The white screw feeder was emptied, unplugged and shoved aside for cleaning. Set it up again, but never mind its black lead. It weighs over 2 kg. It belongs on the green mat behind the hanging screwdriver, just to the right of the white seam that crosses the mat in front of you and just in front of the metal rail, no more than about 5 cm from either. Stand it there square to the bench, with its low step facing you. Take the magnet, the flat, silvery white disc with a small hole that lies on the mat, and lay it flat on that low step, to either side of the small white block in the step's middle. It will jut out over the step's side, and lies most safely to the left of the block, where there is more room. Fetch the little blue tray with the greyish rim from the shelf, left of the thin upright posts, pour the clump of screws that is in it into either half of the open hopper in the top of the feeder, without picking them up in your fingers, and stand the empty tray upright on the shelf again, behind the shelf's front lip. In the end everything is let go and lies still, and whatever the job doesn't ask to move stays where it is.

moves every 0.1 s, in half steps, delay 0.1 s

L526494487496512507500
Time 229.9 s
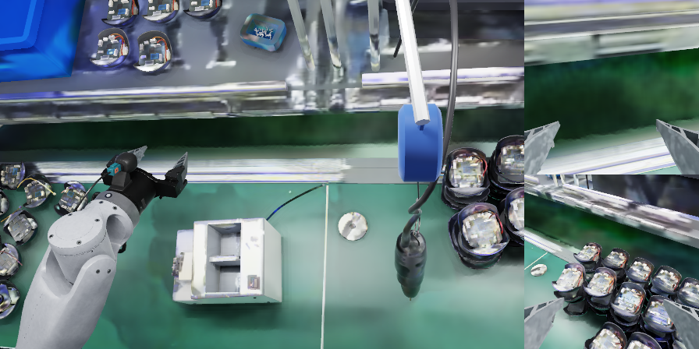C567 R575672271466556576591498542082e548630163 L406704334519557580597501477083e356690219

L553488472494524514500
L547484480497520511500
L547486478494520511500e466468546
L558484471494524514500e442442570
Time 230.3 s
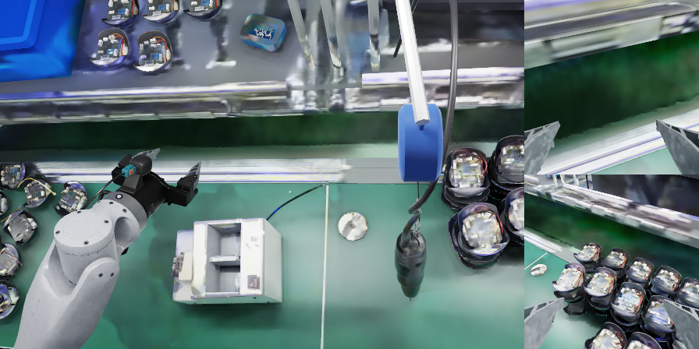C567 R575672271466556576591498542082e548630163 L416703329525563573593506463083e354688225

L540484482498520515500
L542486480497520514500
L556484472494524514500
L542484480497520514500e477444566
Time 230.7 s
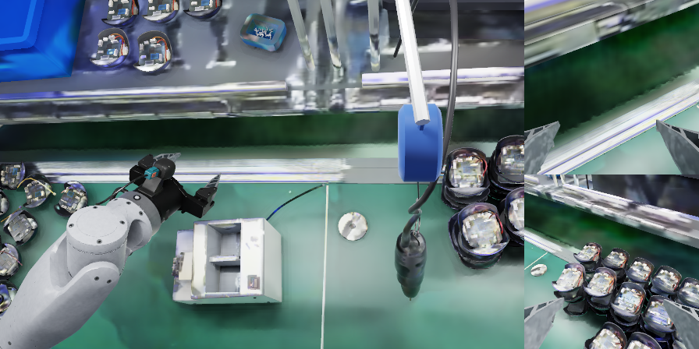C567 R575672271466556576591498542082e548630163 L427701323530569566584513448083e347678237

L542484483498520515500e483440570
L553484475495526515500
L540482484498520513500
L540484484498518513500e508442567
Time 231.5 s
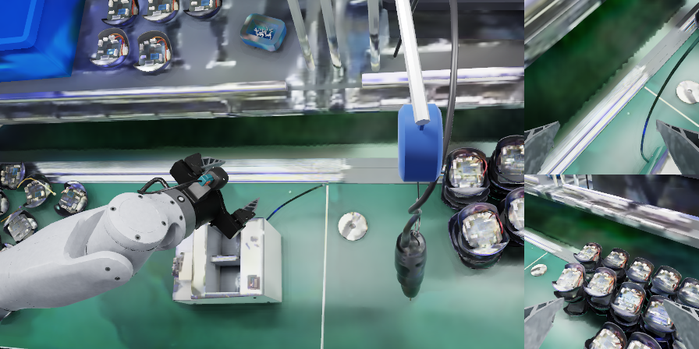C567 R575672271466556576591498542082e548630163 L446697312534580549562521424083e349656264

L544484486498520513500
L541490489498520513500
L555498476492528515500
L560502477494532520500e567396558
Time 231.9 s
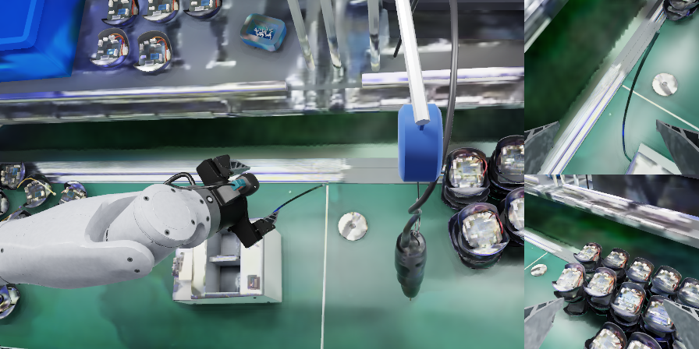C567 R575672271466556576591498542082e548630163 L455695308534585541548522415083e356644274

L556508484495530521500e576394549
L553518489494530522493
L550524495495532521493
L547536495494530520495
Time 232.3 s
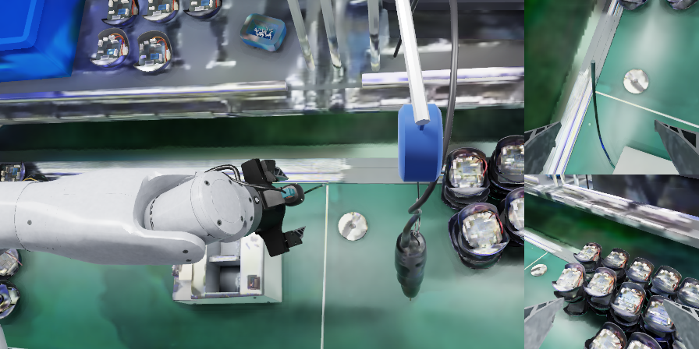C567 R575672271466556576591498542082e548630163 L468699303529592526520521404077e374626284

L543544496492530521500e591452516
L540554499492530521500e594466513
L535558505494530520500
L520536504495516513500
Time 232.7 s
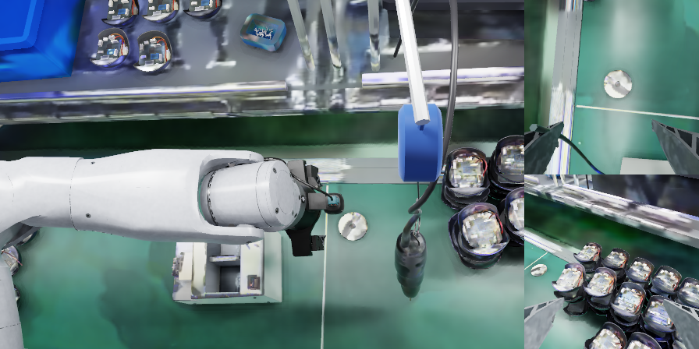C567 R575672271466556576591498542082e548630163 L477710302520597514495515401075e391618287

L517538506497514511500e567476495
L523556504494524514500e591476492
L514544509498520515500
L517542509497516514500
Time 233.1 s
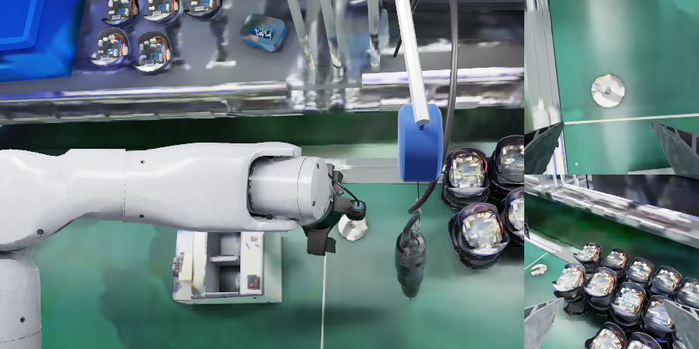C567 R575672271466556576591498542082e548630163 L480719302513599508482510402075e406616286

L521546508495520513500
L518548505497518511500e573512484
L510528505498510507500e546504487
L507522504498508507500
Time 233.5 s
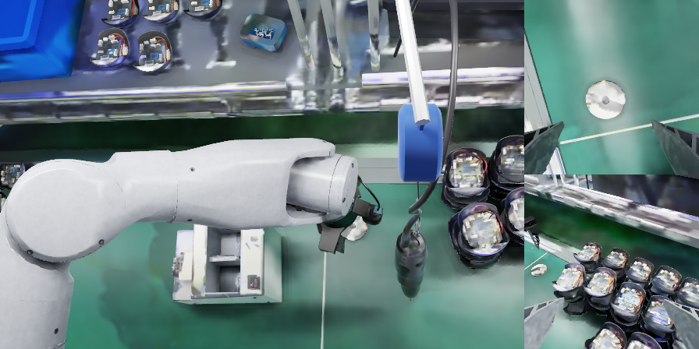C567 R575672271466556576591498542082e548630163 L484726303508600503471506405075e417618284

L508522506498510507500
L510524502498510507500
L508520503498508504500
L507518502498506504500
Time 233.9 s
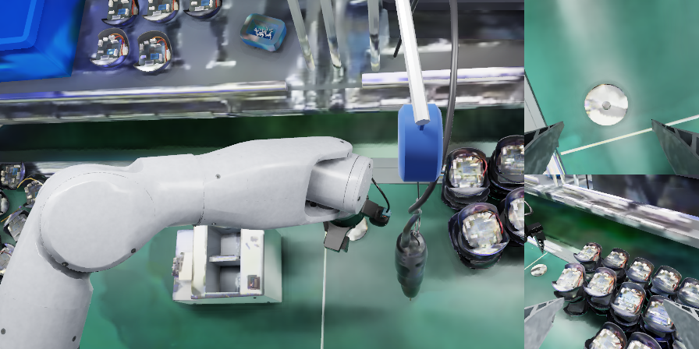C567 R575672271466556576591498542082e548630163 L486730303503600501464502407075e424621282

L504516502498504504500
L506514500500506503500e504526502
L504514502500506503500e503528503
L509512495496504501500
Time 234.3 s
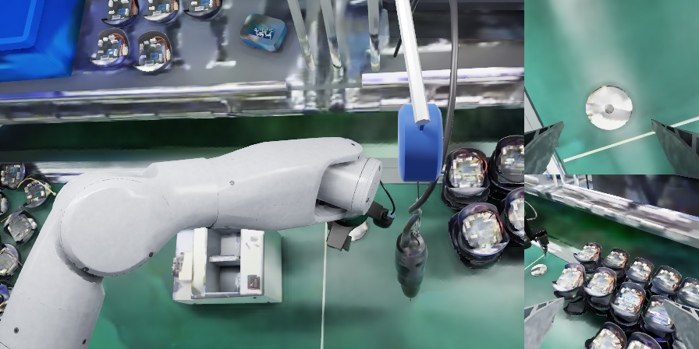C567 R575672271466556576591498542082e548630163 L486733304500600501460501408075e427624282

L507506499
hold
hold
hold
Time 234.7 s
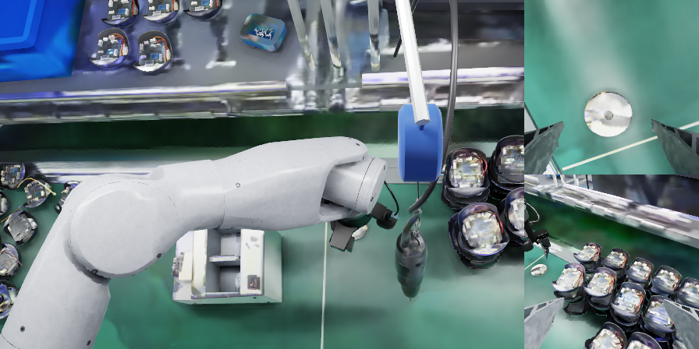C567 R575672271466556576591498542082e548630163 L487734304500600500459500409075e428627281

hold
L499518501
L497530503
L496532501
L499522501e491528505
L499518501e488528505
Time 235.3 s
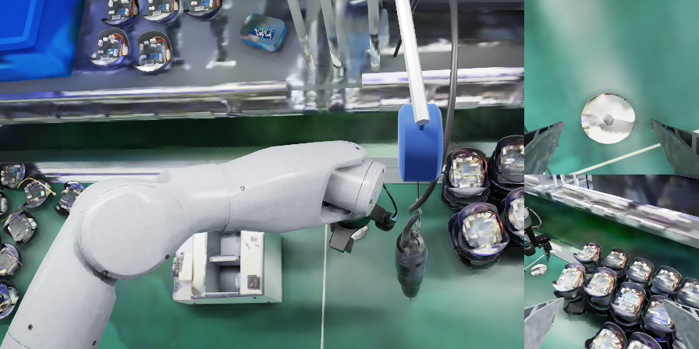C567 R575672271466556576591498542082e548630163 L486740305499600501458501409075e428631282

L502516496
L500516497
L501514501
L500512503
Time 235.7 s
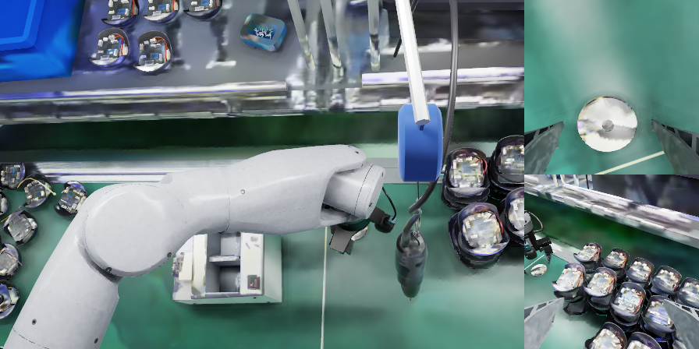C567 R575672271466556576591498542082e548630163 L486742304500600500459500409075e427634282

L500510500
L500512500e491520503
L501508501500500500467e491518503
L502502496497498497467
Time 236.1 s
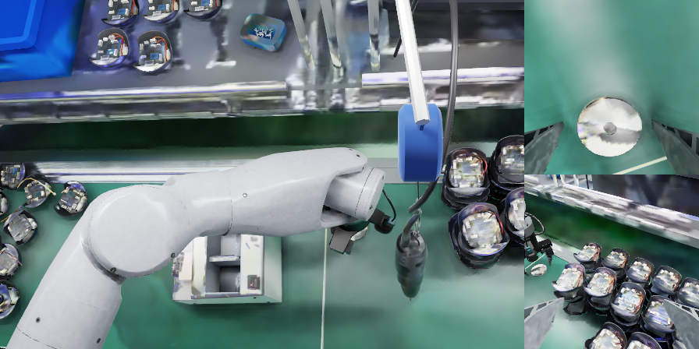C567 R575672271466556576591498542082e548630163 L486745304499600500458500409062e427637282

L501498499499498499480
L500498500500498500488
L503498500500500500488
L503498500500500500488
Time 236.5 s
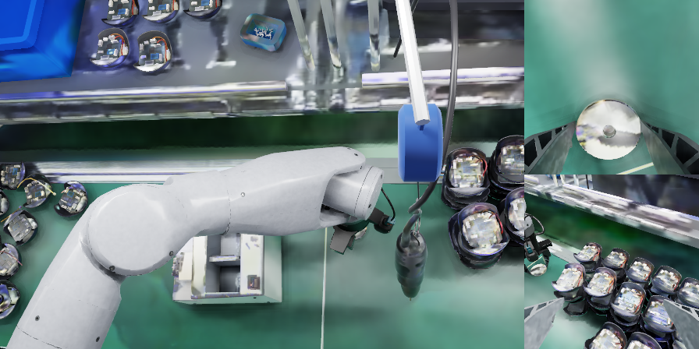C567 R575672271466556576591498542082e548630163 L486745304500600500459500409055e426638282

L501500499
hold
hold
hold
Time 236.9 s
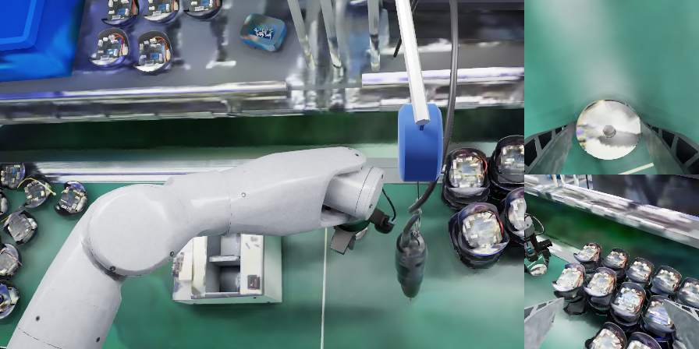C567 R575672271466556576591498542082e548630163 L486745304500600500459500409055e425635283

L497470500500502500490
L493440498500506500490
L477408499501506499490
L463396493500506500490
L459388494501506499490
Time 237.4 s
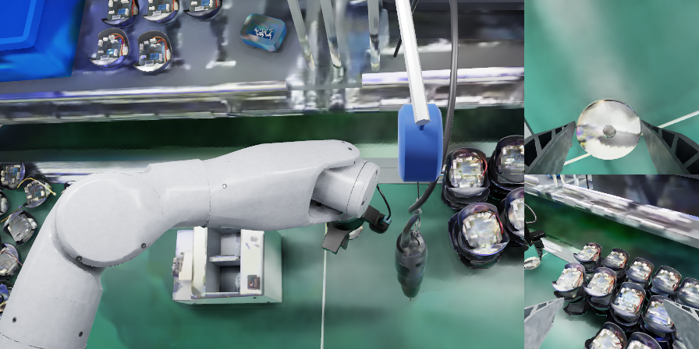C567 R575672271466556576591498542082e548630163 L482729302500600499455499411055e419625284

L458388493501506499490
L448400494500506500490
L441412495501506501490
L436436496501506499490
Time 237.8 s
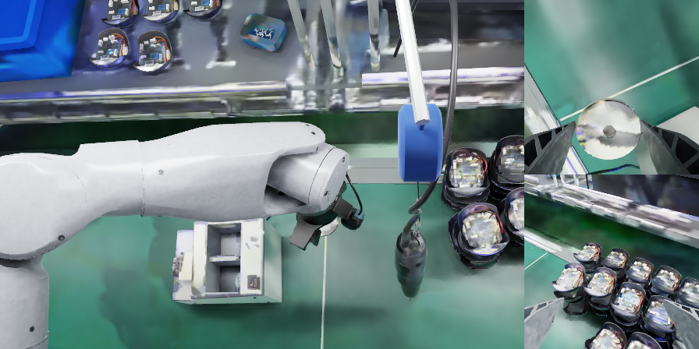C567 R575672271466556576591498542082e548630163 L472709300499600499451499413055e407609284

L436452496
L441466498500502500490
L438478498501504501490
L429488500
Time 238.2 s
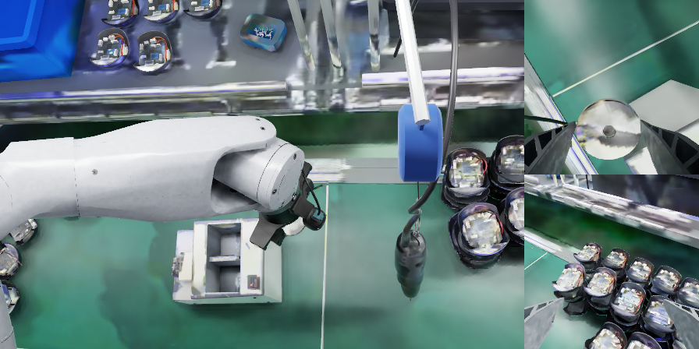C567 R575672271466556576591498542082e548630163 L460702299500600500448500415055e394601281

L425490499500504500490
L424494500
L422500499501502501490
L422504499501504501490
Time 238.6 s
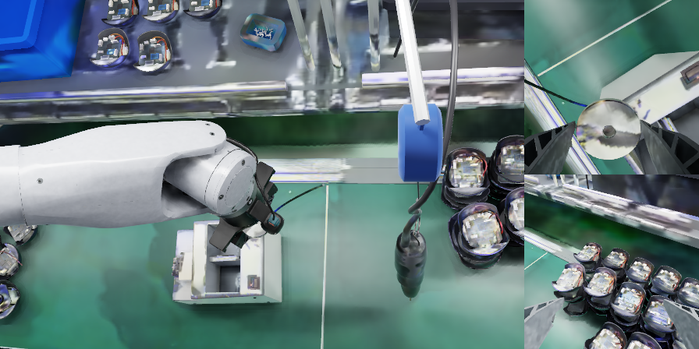C567 R575672271466556576591498542082e548630163 L446701298500600500446500416055e383598278

L445502500
L445502500e450504484
L432502498500502500490e440506480
L427504495497502500490
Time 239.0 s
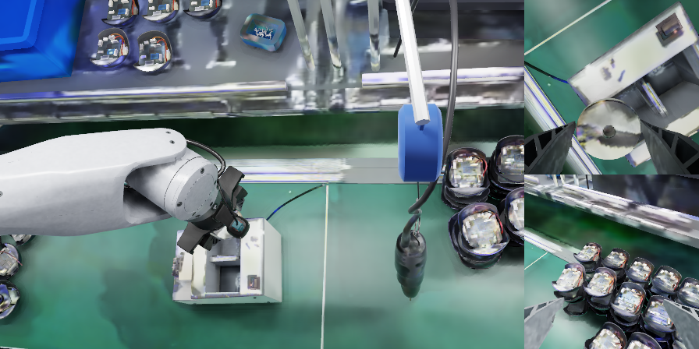C567 R575672271466556576591498542082e548630163 L433701298500600501444501417055e372597274

L445502497
L455502498500502500490
L458502499
L459502497
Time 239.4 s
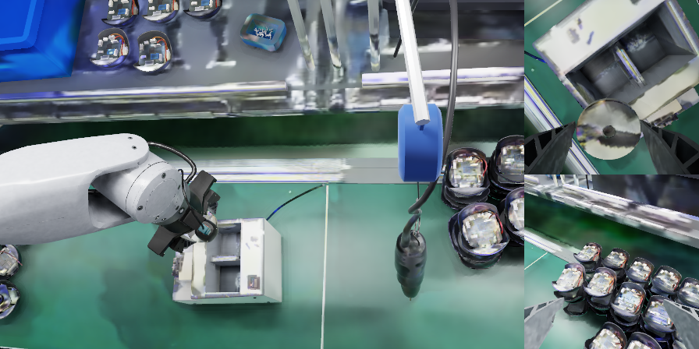C567 R575672271466556576591498542082e548630163 L424702298500600500442500419055e364597270

L466502499
L472502499499502501490
L477502499
L480500499
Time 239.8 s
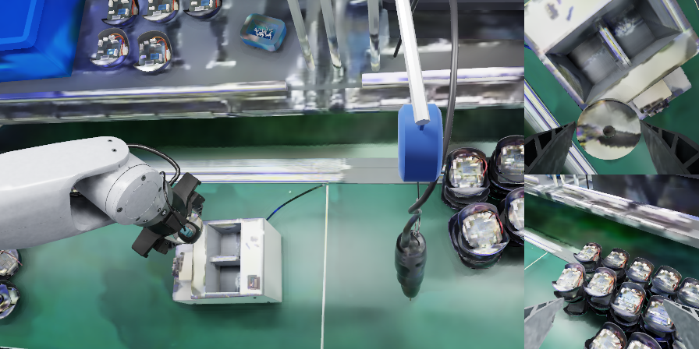C567 R575672271466556576591498542082e548630163 L418702297500600500441500419055e360597267

L482500498
L483502499
L483502499
L485500498
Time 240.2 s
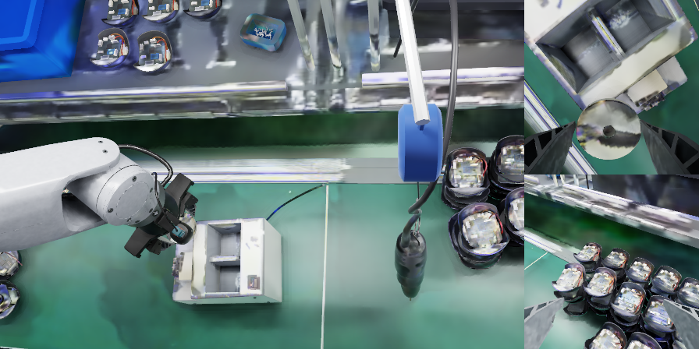C567 R575672271466556576591498542082e548630163 L415702297500600500441500419055e358597266

L490500498
L496500498
hold
Le493508498
Le493508498
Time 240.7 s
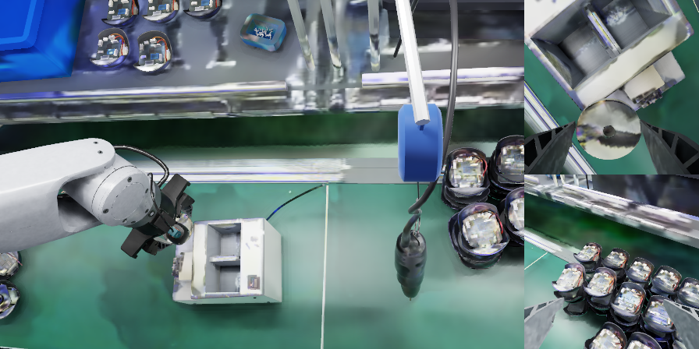C567 R575672271466556576591498542082e548630163 L414702297500600500441500419055e357597265

hold
hold
hold
L484512507
L468524513
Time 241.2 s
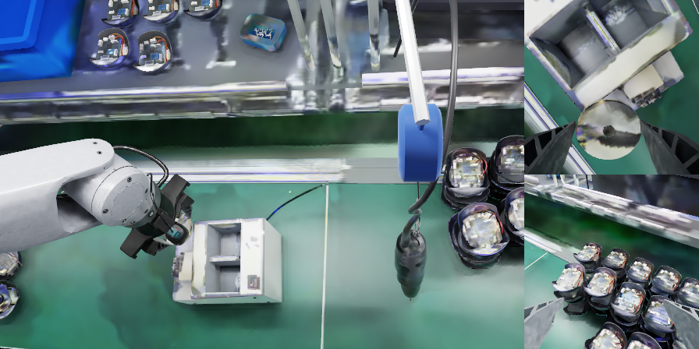C567 R575672271466556576591498542082e548630163 L413703298500600500441500419055e356599266

L473538509
L487546504
L496552498
L500552497
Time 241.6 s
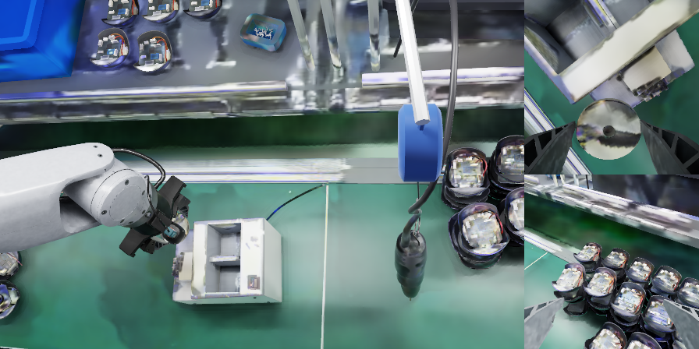C567 R575672271466556576591498542082e548630163 L410711299500600500441500419055e356602267

L500538497
L500532497
L500528500
L499526499
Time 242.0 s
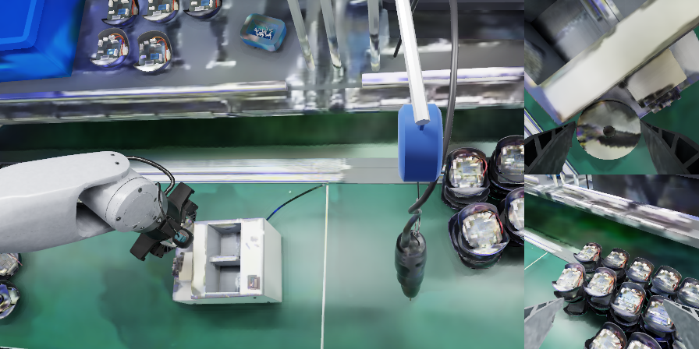C567 R575672271466556576591498542082e548630163 L411717299500600500441500419055e357605270

L497516500
L497514500
L499516501
L500516500
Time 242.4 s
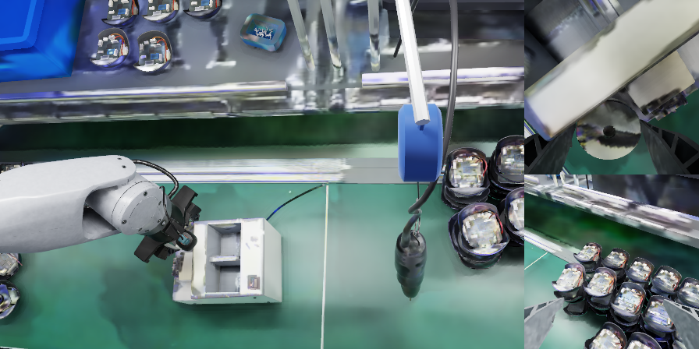C567 R575672271466556576591498542082e548630163 L411721298500600499441500419055e358607272

L500514500
L499512501e496514504
L499512501e494514503
L500506500500498500514
